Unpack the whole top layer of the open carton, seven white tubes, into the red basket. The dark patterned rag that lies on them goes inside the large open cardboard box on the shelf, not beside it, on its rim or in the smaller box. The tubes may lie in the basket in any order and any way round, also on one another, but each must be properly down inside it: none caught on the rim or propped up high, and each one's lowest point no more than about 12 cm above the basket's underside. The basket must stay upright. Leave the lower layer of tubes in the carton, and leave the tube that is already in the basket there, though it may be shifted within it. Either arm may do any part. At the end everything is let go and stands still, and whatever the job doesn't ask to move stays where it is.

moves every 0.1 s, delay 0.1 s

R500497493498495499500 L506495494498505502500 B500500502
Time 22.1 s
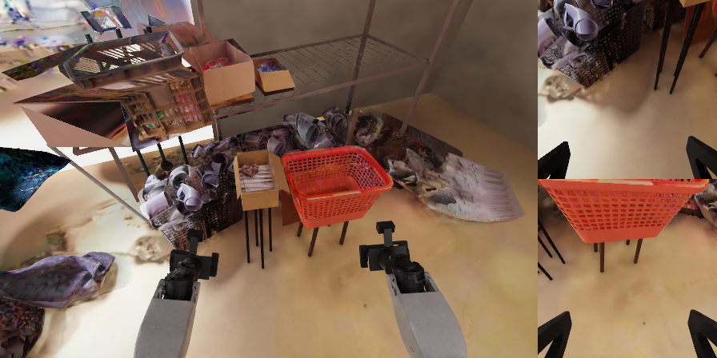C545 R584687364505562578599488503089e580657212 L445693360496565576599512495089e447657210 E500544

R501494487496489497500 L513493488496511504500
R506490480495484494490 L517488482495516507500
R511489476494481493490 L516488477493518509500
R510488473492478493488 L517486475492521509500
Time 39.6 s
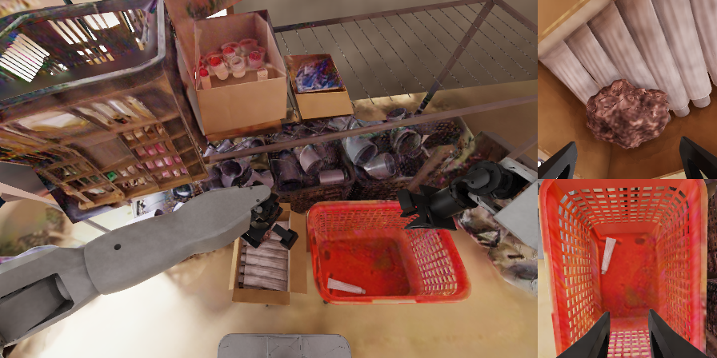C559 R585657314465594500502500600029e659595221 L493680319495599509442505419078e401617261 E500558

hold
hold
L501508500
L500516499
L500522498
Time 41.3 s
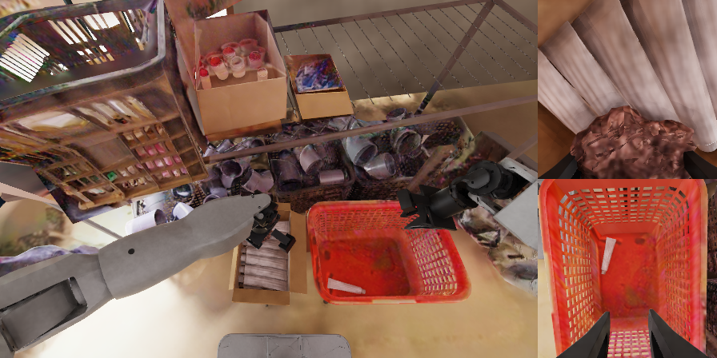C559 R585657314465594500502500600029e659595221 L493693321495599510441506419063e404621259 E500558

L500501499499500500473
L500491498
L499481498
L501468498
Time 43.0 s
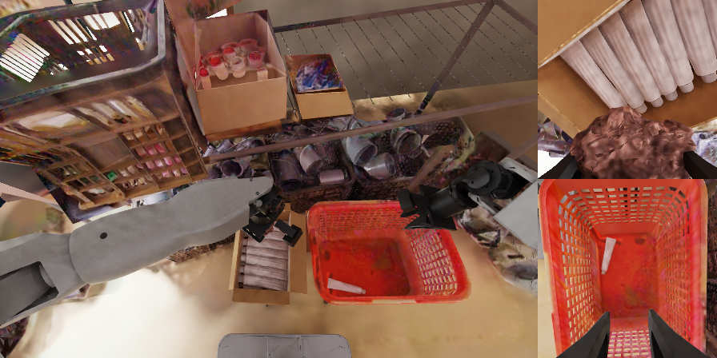C559 R585657314465594500502500600029e659595221 L494669317496599509441505420062e398610266 E500558

L499476504503497497490
L499461507505495495490
L497453509507494494490e485479506
L497444509508493494490e483475508
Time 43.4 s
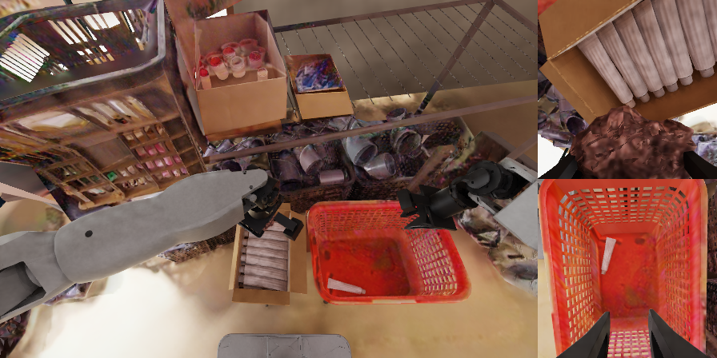C559 R585657314465594500502500600029e659595221 L494655318501599514447513416062e395606267 E500558

L496437513509492493490
L497434513509491492490
L497437510508492493490
R489502502501500500500 L497438509508492493490
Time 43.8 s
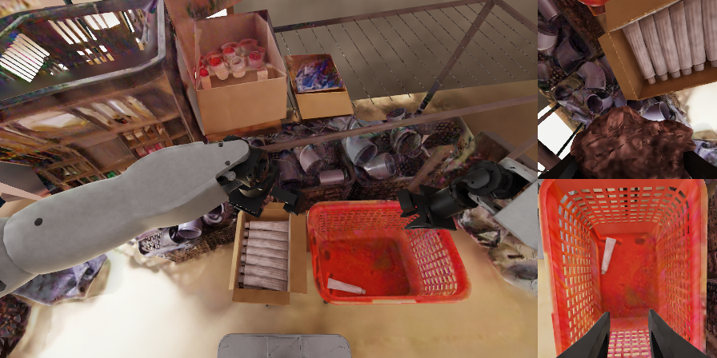C559 R585657314465594500502500600029e658597221 L493630323509596527460528413062e390598269 E500558

R478504504502500501500 L498437509509492492490
R461507505504499502500 L497436513509492492490
R453506507506499503500 L496438515508492493490e493471513
R443507509507500503500 L494441523507491494490e498477515
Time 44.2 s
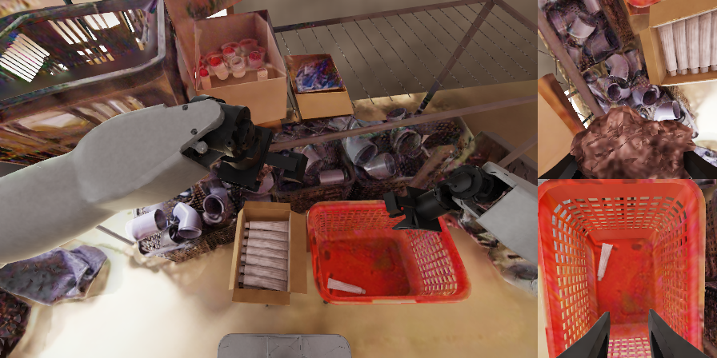C559 R574661315465594505501496600029e653604223 L492605327516591538475541412062e387591273 E500558

R438508510507500503500 L491441532507491494490
R434508511507499504500 L490451543505492494490
R434507511507500504500 L492467547501494496490
R436507512507500504500 L488475555499494497490e508481519
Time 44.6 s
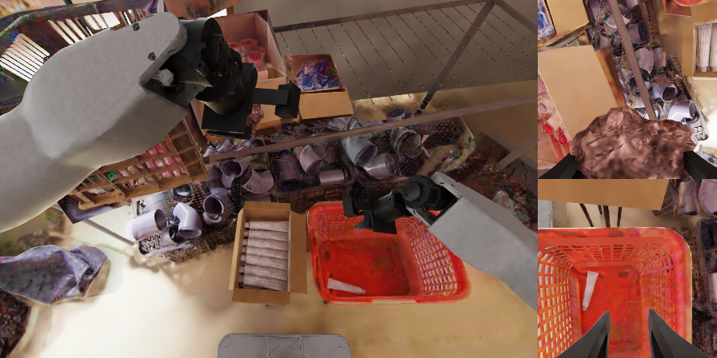C559 R550665319463592514502486599029e641617229 L487586342517588545488547413062e389584279 E500558

R435507511507500504500 L487478560499495498490e508479520
R436510511506500503500 L484486564498496499490
R435511509506500503500 L486493564497497499490
R438511508504500503500e449530510 L488499561496497500490
